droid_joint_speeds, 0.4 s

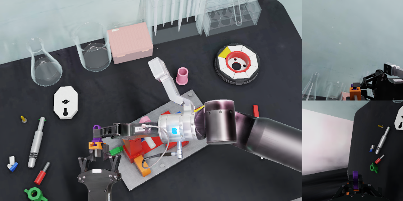R joints 52 33 -66 -93 132 25 -14, 452 112 216, 26 91 -32, 17 -37 -92, 10. L joints -25 46 83 -104 -30 -49 56, 421 123 196, 95 -19 24, -26 -91 32, 22. Camera 93 86 1089, 42 -10 -90, -23 -97 0

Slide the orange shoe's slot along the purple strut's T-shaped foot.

[0.00, 0.00, 0.00, 0.00, 0.00, 0.00, 0.00, 1.00, 0.08, 0.01, -0.10, -0.03, -0.01, 0.04, -0.06, 1.00]
